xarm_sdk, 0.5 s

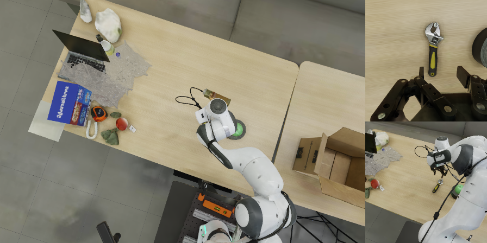R 586 267 142, 0 0 -100, -5 -100 0, 63. Camera 383 345 1403, 10 4 -99, 37 -93 0
arm.set_servo_cartesian([585.8, 267.1, 142.2, -180.0, 0.2, -3.1])
arm.set_gripper_position(601)

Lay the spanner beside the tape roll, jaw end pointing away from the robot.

arm.set_servo_cartesian([586.4, 266.3, 142.4, -180.1, 0.0, -3.1])
arm.set_gripper_position(593)
